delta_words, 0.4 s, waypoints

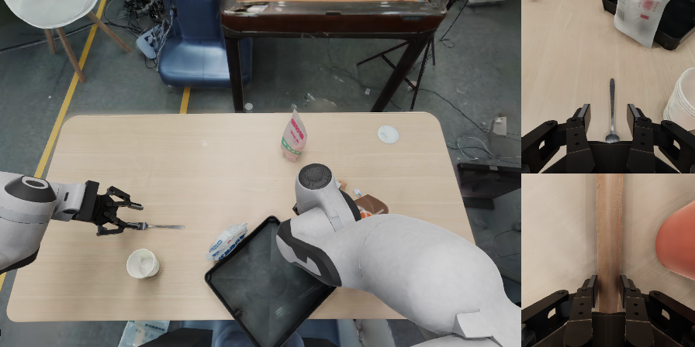R 159 871 191, 15 98 -10, 80 -18 -57, 25. L -363 801 203, 69 72 -1, -1 -1 -100, 43. Camera 903, 0 92 39, 100 0 0

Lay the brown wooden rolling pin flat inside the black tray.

R left 1 down 6 away 7 tipaway 0 close 25 L close 1
